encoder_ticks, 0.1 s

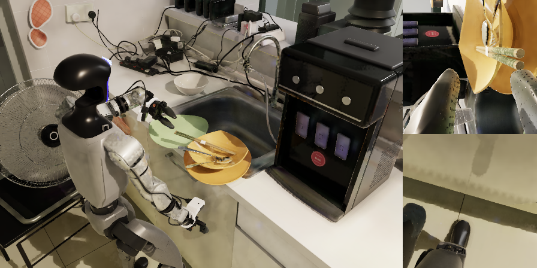R joints -17 -9 -6 79 -6 -4 4, 249 -186 -275, 56 -2 -83, 7 -99 7, 77. L joints -48 24 -17 34 13 -72 -57, 298 -23 120, -1 -96 -29, -9 29 -95, 37. Camera -443 -793 784, 63 54 -56, 65 -76 0
1852,1951,1979,2947,1981,2006,2092,77,1496,2318,1851,2437,2200,1232,1395,37

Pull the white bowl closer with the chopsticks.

1852,1951,1979,2947,1981,2006,2092,77,1446,2213,2040,2629,2741,999,1799,36
